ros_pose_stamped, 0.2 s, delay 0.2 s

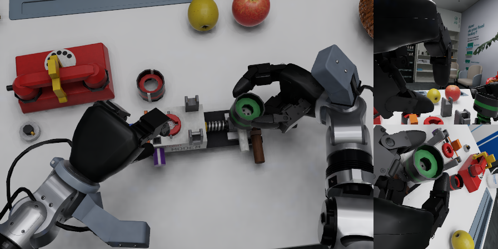R 315 -86 111, -35 94 -5, 92 33 -21, 49, tips 2 53 130, 0 112 124, -41 42 60. L 263 57 145, 39 -51 -77, -39 66 -64, 24, tips 6 -67 119, 2 -105 125, -40 -49 61. Camera 54 30 776, 34 -3 -94, -8 -100 0
right_pose: {position: {x: 0.3155, y: -0.0862, z: 0.1105}, orientation: {x: -0.475, y: -0.546, z: -0.331, w: 0.606}}
right_gripper: {position: 0.0490}
right_thumb: {thumb_x: 0.0022, thumb_y: 0.0529, thumb_z: 0.1298}
right_index: {index_x: 0.0003, index_y: 0.1116, index_z: 0.1245}
right_middle: {middle_x: -0.0409, middle_y: 0.0418, middle_z: 0.0598}
left_pose: {position: {x: 0.2627, y: 0.0573, z: 0.1448}, orientation: {x: -0.261, y: 0.903, z: -0.320, w: 0.122}}
left_gripper: {position: 0.0242}
left_thumb: {thumb_x: 0.0057, thumb_y: -0.0671, thumb_z: 0.1188}
left_index: {index_x: 0.0019, index_y: -0.1051, index_z: 0.1247}
left_middle: {middle_x: -0.0396, middle_y: -0.0488, middle_z: 0.0606}

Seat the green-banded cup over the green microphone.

right_pose: {position: {x: 0.3155, y: -0.0852, z: 0.1042}, orientation: {x: -0.479, y: -0.548, z: -0.328, w: 0.603}}
right_gripper: {position: 0.0329}
right_index: {index_x: 0.0002, index_y: 0.1117, index_z: 0.1245}
left_pose: {position: {x: 0.2626, y: 0.0576, z: 0.1450}, orientation: {x: -0.261, y: 0.903, z: -0.319, w: 0.122}}
left_gripper: {position: 0.0302}
left_index: {index_x: 0.0021, index_y: -0.1045, index_z: 0.1245}
left_middle: {middle_x: -0.0396, middle_y: -0.0488, middle_z: 0.0605}
